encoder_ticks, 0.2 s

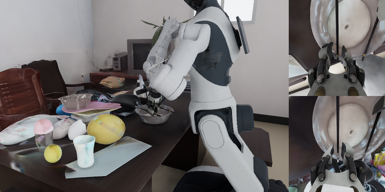R joints -153 90 126 -96 -55 -32 -8, 280 14 80, -24 22 -95, 40 91 11, 24. L joints 75 -35 -42 -135 43 37 -69, 236 152 80, 21 -21 -95, -41 -91 11, 24. Camera -256 1226 493, 44 -86 -26, -89 -46 0
307,3076,3485,952,1426,1681,1955,24,2903,1651,1575,510,2542,2466,1268,24

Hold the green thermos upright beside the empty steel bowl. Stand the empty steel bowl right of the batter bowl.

337,3063,3494,930,1435,1669,1952,25,2891,1660,1562,484,2536,2477,1241,25
